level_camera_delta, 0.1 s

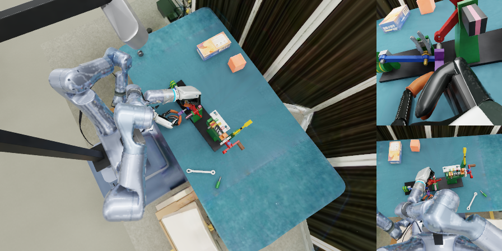R 17 885 326, -3 100 4, 81 1 59, 18, tips -35 95 111, -58 112 138, -43 77 79, -57 76 66, -73 78 56. L -52 997 307, 63 49 59, 54 26 -80, 14, tips 11 97 114, 35 118 140, 30 83 80, 44 81 69, 59 84 56. Camera 1051, 0 97 24, 100 0 0

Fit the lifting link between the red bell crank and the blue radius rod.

R500500500500500500482i500500500 L504500502499500502486t500500501i500500500
